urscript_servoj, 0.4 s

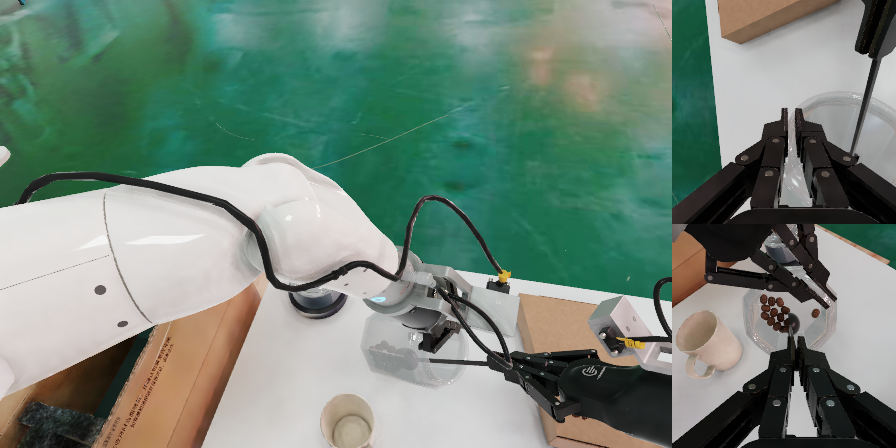R joints 65 -43 -52 60 -55 -57 19, 462 -65 173, 31 79 -53, 79 -52 -31, 3. L joints -99 71 84 -72 107 58 -44, 524 -13 145, 30 -37 -88, -93 9 -36, 6. Camera 222 36 729, 60 23 -76, 23 -97 -11
servoj([1.1356, -0.7461, -0.9140, 1.0559, -0.9609, -0.9991, 0.3242]) # right
rq_move(247) # right
servoj([-1.7271, 1.2428, 1.4636, -1.2620, 1.8608, 1.0103, -0.7702]) # left
rq_move(240) # left

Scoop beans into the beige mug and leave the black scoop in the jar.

servoj([0.9944, -0.6700, -0.9807, 1.1469, -0.7504, -0.8285, 0.9987]) # right
rq_move(255) # right
rq_move(255) # left
